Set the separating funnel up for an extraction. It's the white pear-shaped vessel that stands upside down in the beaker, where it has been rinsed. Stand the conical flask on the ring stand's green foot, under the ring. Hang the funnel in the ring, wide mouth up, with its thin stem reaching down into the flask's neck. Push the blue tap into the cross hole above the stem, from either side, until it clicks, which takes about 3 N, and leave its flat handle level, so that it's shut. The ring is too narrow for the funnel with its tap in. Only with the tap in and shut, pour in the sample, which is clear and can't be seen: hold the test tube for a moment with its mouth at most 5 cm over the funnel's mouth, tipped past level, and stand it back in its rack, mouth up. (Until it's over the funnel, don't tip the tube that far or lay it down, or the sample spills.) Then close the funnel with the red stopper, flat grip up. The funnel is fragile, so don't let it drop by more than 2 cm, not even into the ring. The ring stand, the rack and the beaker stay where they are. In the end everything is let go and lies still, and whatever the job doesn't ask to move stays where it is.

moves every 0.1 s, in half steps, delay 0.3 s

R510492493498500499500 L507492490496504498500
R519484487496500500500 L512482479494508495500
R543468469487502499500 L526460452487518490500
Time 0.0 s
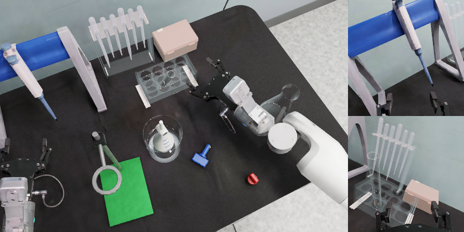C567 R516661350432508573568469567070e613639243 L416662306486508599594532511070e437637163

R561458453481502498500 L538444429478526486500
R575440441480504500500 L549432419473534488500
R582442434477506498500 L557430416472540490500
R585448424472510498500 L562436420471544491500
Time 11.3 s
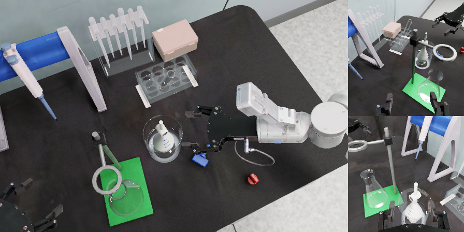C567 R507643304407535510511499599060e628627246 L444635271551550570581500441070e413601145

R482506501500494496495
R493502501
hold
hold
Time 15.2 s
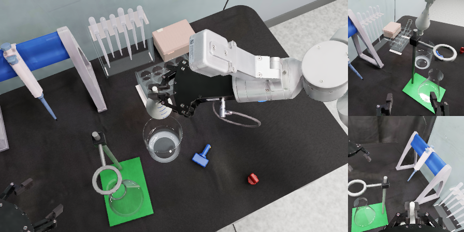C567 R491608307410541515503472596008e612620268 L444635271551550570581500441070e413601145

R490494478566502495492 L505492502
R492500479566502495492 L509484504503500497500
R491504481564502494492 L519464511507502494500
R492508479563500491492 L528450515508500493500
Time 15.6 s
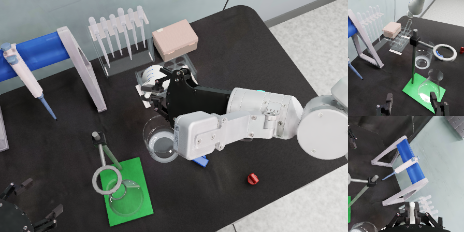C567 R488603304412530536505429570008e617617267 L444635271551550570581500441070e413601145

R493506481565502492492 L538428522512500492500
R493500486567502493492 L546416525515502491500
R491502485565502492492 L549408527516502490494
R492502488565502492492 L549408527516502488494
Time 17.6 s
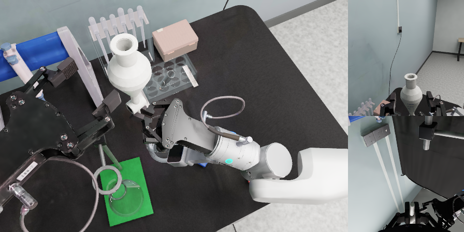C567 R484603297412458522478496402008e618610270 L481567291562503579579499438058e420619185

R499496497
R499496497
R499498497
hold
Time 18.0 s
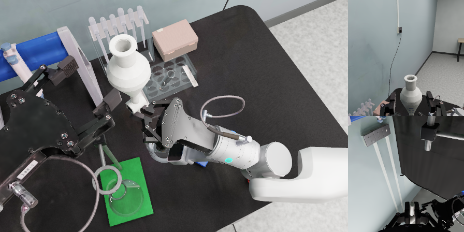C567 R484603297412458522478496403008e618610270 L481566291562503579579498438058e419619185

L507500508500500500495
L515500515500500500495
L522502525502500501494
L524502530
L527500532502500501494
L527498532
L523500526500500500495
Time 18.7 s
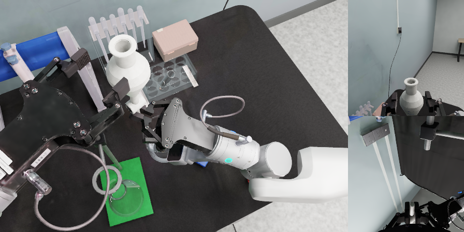C567 R484603297412458521478496402008e618610270 L484567294562503579579499438052e421619189

L519500522
L509500513502500501460
L502500505502500501460
L499500502499500502466
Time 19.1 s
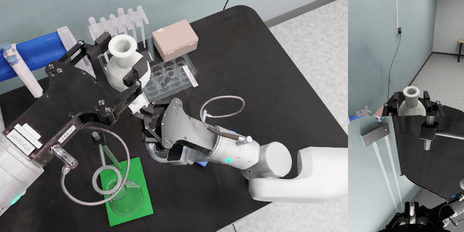C567 R484603297412458521478496402008e618610270 L489567300562503578579499438046e423619195

L499500502499500502477
L497500501500498500477
L497502501500498500477
hold
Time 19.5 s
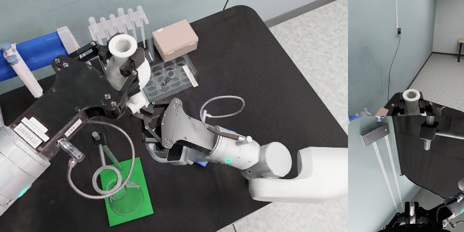C567 R484603297412458521478496402008e618610270 L490567301562503578578500438024e424619196

hold
hold
hold
R500500500500500500522
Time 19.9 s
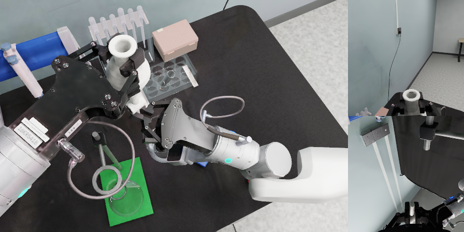C567 R484603297412458521478496402008e618610270 L490567301562503578579500438024e424619196

R500500500500500500522
R500500500500500500518
R500500500500500500505 L503498497
R517502497
R532504492
R548514495488498497500 L499502493
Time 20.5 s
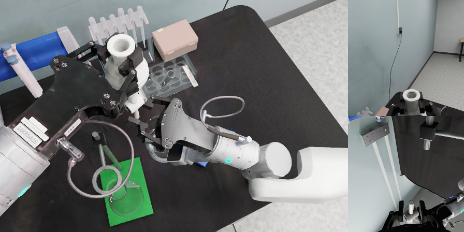C567 R484603297412458521478497402028e618610270 L490567301561503579579500439024e424619196

R555524494476494496500 L494504489
R549526504457488494500 L485510480
R536528512439482490500 L482514472501502498490
R533522515434480490500 L473526462
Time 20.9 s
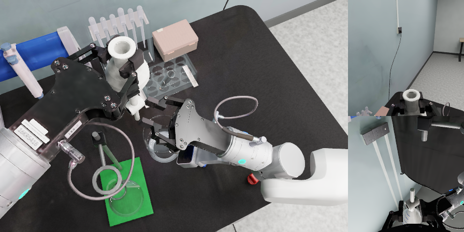C567 R491602296412458521480492402029e623607268 L490568301561503579579500439024e423619195

R534512517435480493500 L465532451501502498490
R533508519435482493505 L459538444503502499490
R533508519437482494505 L457542444
R533510519437480494505 L461542445500502500490
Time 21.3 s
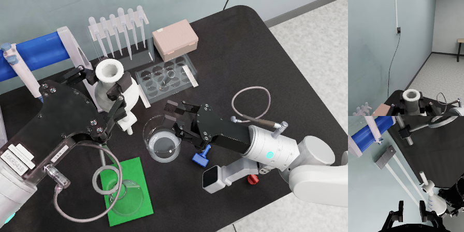C567 R498608298407472524490457410029e632601264 L486570296562502578578500438024e422620188

R534512522436482491500 L464538449
R536510527436482491500 L472538461
R534510526437482494500 L480536471
R533510528438484492500 L490540484
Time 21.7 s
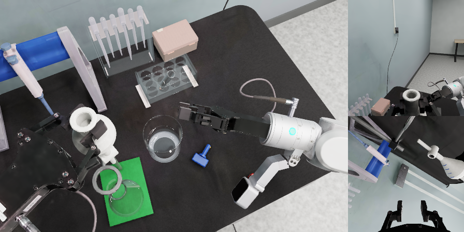C567 R504611300402490517499416446034e638593259 L478578283564500577577501436024e419620167

R532512526436482491500 L495544496
R534510526438482492500 L500544500
R531512525440484493500 L500544500
R522508519456488496500 L501534498
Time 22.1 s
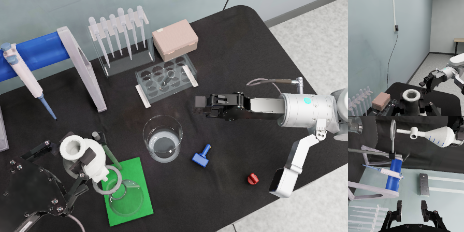C567 R511614304400502504498400492035e640591258 L474585278564500577577501436024e419619156

R516508514470492498500 L501524498
R507506508486496498500 L501510498
R502504505 L502504501
hold
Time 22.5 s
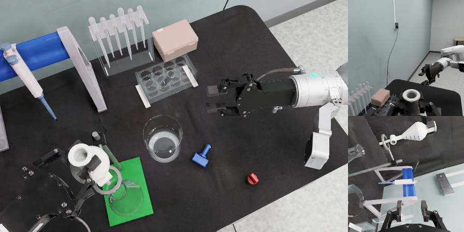C567 R516615307400505491493405530035e638591261 L474592278564500577577500436024e420620153

hold
hold
hold
hold
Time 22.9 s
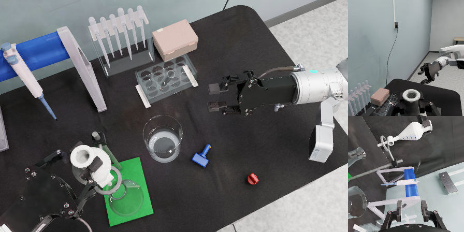C567 R517615308401505490492406533035e637592261 L474593278564500577577500436024e421620153

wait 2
R507504503490502498500 L500508500
R514506508477506496500 L499514502
R528514517463510494500 L499524502
R536518518451512491500 L500530500
R540522523446514489500 L502534501
R540520523446514489500 L502536501
R539520520446514489500 L501542498
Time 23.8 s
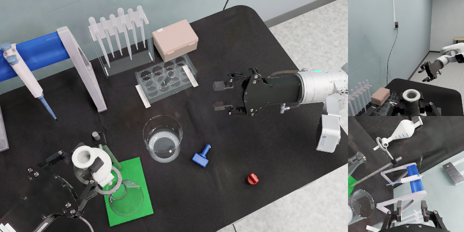C567 R520617309400506493491413549035e638591260 L474595278564500577577501436024e421620153

R539520520448514490500 L501550498
R539520520447514491500 L500554500
R538520522445514491500 L500554500
R540522523446514489500 L501542498
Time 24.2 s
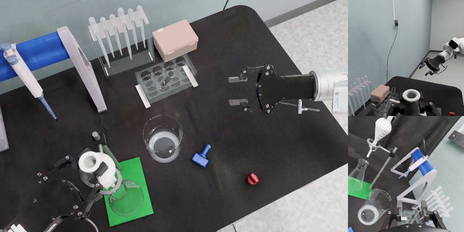C567 R528621314401512499492441580035e641588257 L474602279564500577577501436024e422621151

R540518523448516490500 L501530498
R533512519459512493500 L500514500498502499527
R525506513471508496500 L500506500498502499527
R511502509487504499500 L500504500500500500522
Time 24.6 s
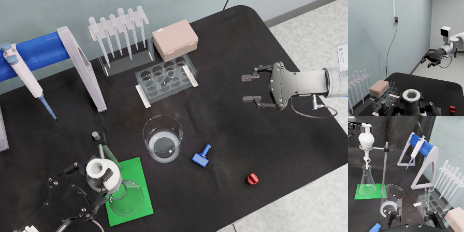C567 R536626318402521503499483599035e643586255 L474612278564500577577501436024e424623149

R505500504 L500504500500500500506
L500490500497500501500
L500472500
L503440499495500506500
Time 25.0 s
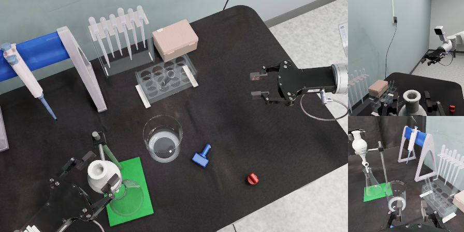C567 R540628321403524504504500600035e643585254 L474613278565500576576501435048e424623149

L506422501491500509500
L538436499492502514500
L568466500489504515500
L603494496484506517500
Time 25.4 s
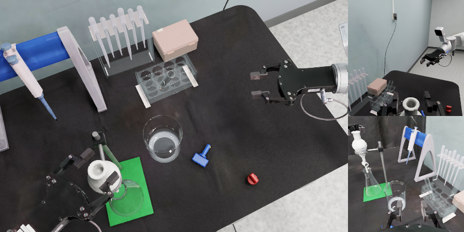C567 R540627321403524504504500600035e643585254 L475607278565505576576498435048e422622151

L619504499483506519500
L617522502484506517500
L604538512486504516500
L582566522485498515500
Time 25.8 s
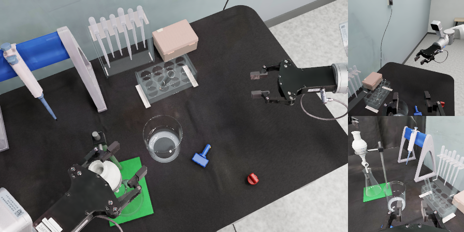C567 R540627321403524504504500600035e643585254 L489604279564522574576499435048e421622163

L568584529483494514500
L557602534481492513500e534518557
L553610537481490513500e533512552
L546614538480490515500
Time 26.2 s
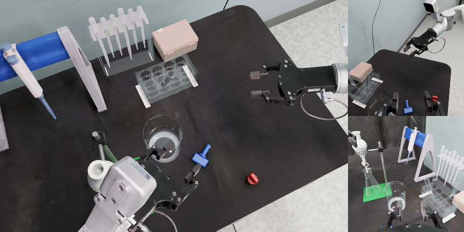C567 R540627321403524504504500600035e643585254 L507615282559539571577500436048e428629180

L550612536481490513500
L538608532484490510500
L531608525485492509500e528508526
L511604518488492508500e508498517
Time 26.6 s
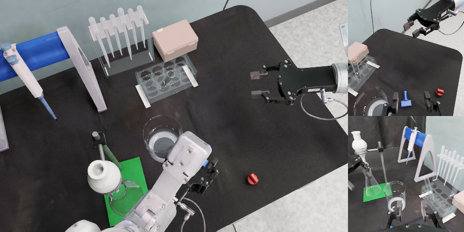C567 R540627321403524504504500600035e643585254 L516637290549554569582500442048e436633190

L502596516490494507500
L496596514491494505500
L497596512491494505500
L498574505494496504500
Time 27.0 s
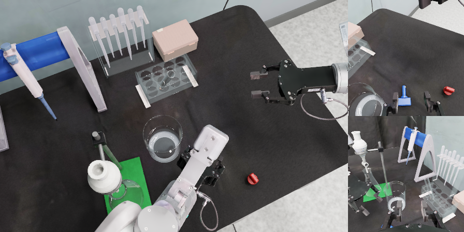C567 R540627321403524504504500600035e643585254 L521658295541562566585500447048e442635195

L499550502
L499524502
L500510500
hold
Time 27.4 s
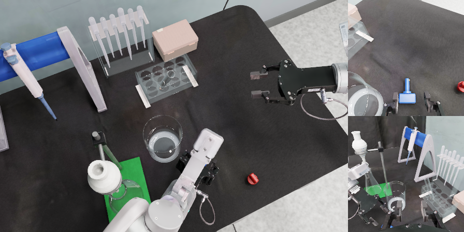C567 R540627321403524504504500600035e643585254 L520673298537566565587500450048e444636195

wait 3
L498516504
L499530506499502502500
L499544508497504501500
L497546512
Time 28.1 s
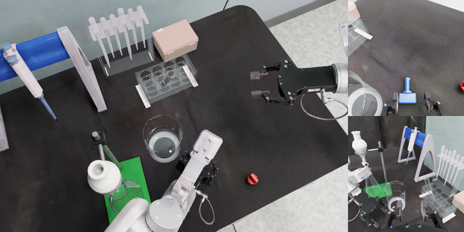C567 R540627321403524504504500600035e643585254 L520676298537567565587500450048e444636195

L493544510499504502500
L499540508
L499520506500502500460
L500508500500500500460
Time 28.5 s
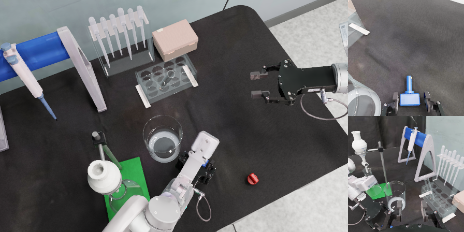C567 R540627321403524504504500600035e643585254 L520684300538567564586500448048e444636196

L499498502500500500461
L497500501500500500461
L498500499500500500461
hold
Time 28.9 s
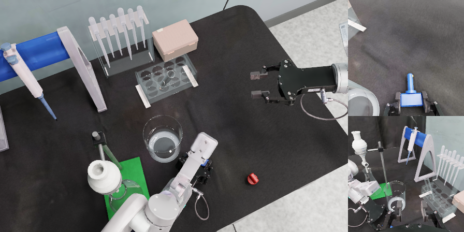C567 R540627321403524504504500600035e643585254 L520688301539567563585500447039e444636197

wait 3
L502492496
L503484493
L507464485
L507450479500498500490
L500442465503502499490
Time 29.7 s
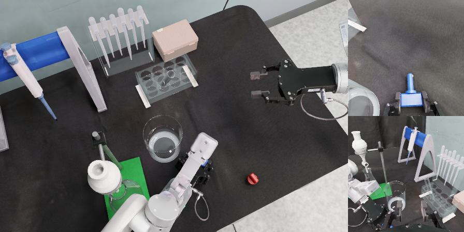C567 R540627321403524504504500600035e643585254 L520687300539567563585500447039e444636197

L488442453503508497490
L466452439503516497490
L454458431506522496490
L443462431506522496490
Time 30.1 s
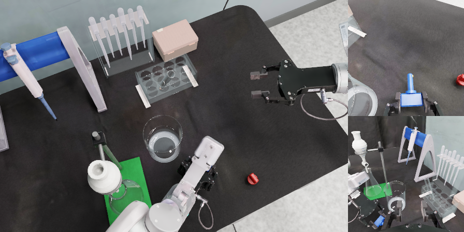C567 R540627321403524504504500600035e643585254 L521679296540567563585500447039e442636194

L442462428505522498490
L438462433504520500490
L436464438504518500490
R489502491 L430464447504516500490
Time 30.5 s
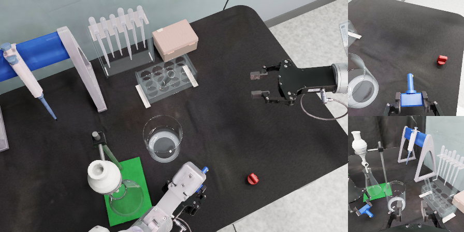C567 R540627321403524504504500600035e643585254 L514670282551563559576499435039e427628184

R480504480 L424464449504514502490
R454510451499498506500 L419464455502510501490
R436516432500496509500 L416462458502508501490
R421524412499494508500 L415464460501506503490
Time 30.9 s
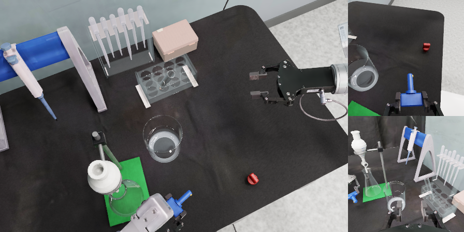C567 R539628320403524504504500600035e643586254 L501661267561560551565499424039e414612169

R413522406498494510500 L415464460501506503490
R409522400497492512500 L413464463499506502490
R411522401497492512500 L412466467498504504490
R413522402497494512500 L408470485494496504490
